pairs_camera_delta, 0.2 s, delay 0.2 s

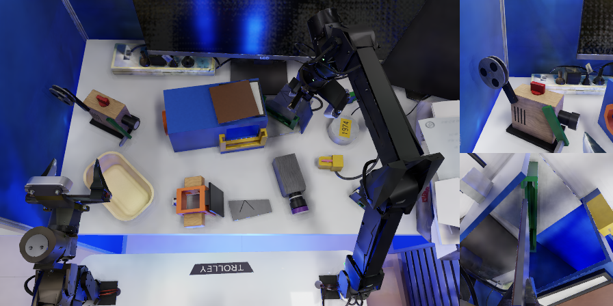R 156 -149 805, -24 17 96, -57 77 -28, 5. L -331 25 716, 0 -93 37, 100 0 2, 88. Camera 856, 3 -37 -93

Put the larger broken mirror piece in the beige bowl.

R: position x=-32 y=+1 z=-76 rotation rx=+9.5 ry=-7.3 rz=-11.9 grip=-5 | L: position x=+0 y=+0 z=+0
